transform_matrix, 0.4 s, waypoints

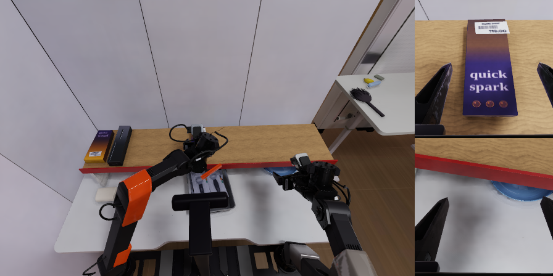R 245 -321 205, 81 12 -57, 15 -99 0, 92. L 397 3 228, 89 -2 -45, -1 -100 1, 88. Camera -106 -14 840, 64 -2 -77, -5 -100 -1
right matrix: 0.561 0.154 0.814 0.245 0.091 -0.988 0.124 -0.321 0.823 0.005 -0.568 0.205; gripper: 0.092
left matrix: 0.453 -0.015 0.891 0.397 0.005 -1.000 -0.019 0.003 0.892 0.013 -0.453 0.228; gripper: 0.088

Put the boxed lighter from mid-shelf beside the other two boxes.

right matrix: 0.560 0.152 0.814 0.245 0.089 -0.988 0.123 -0.321 0.824 0.004 -0.567 0.205; gripper: 0.093
left matrix: 0.498 0.008 0.867 0.422 -0.003 -1.000 0.011 0.005 0.867 -0.008 -0.498 0.185
